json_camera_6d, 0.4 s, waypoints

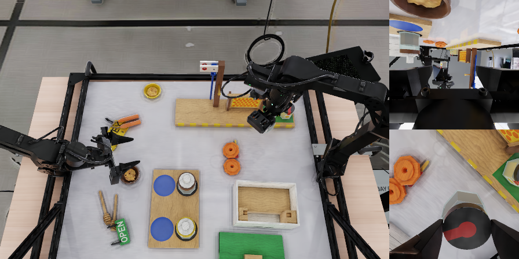R 234 -34 933, -1 42 91, 73 -62 30, 43. L -198 69 957, 90 -14 41, -34 -82 45, 80. Camera 1000, 1 -43 -90
{"right": {"position": [0.234, -0.034, 0.933], "rotation": [-0.687, -0.660, 0.303, 0.726, -0.621, 0.295], "gripper": 0.043}, "left": {"position": [-0.198, 0.069, 0.957], "rotation": [-0.276, 0.547, 0.790, -0.340, -0.825, 0.452], "gripper": 0.080}}

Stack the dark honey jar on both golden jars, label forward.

{"right": {"position": [0.275, -0.085, 0.971], "rotation": [-0.857, -0.468, 0.218, 0.516, -0.775, 0.365], "gripper": 0.033}, "left": {"position": [-0.198, 0.070, 0.957], "rotation": [-0.276, 0.547, 0.790, -0.339, -0.825, 0.452], "gripper": 0.080}}
